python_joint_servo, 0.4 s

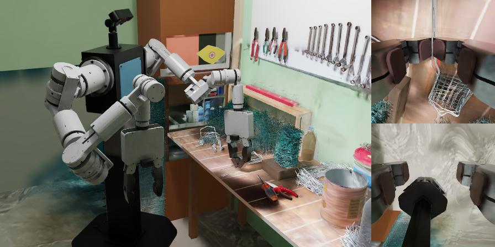R joints 156 -52 50 100 -104 126 89, 343 -434 91, -3 0 -100, -67 -74 2, 101. L joints -143 -100 145 -70 -37 99 62, 608 93 13, 12 -12 -99, -83 53 -16, 13. Camera 943 -1617 869, -32 88 -34, 94 34 0
right.servo_j([2.730, -0.905, 0.864, 1.738, -1.821, 2.204, 1.555])
right.gripper.move(0.101)
left.servo_j([-2.500, -1.748, 2.523, -1.219, -0.639, 1.732, 1.089])
left.gripper.move(0.013)

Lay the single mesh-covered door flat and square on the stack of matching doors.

right.servo_j([2.728, -0.900, 0.867, 1.740, -1.819, 2.204, 1.552])
left.gripper.move(0.051)
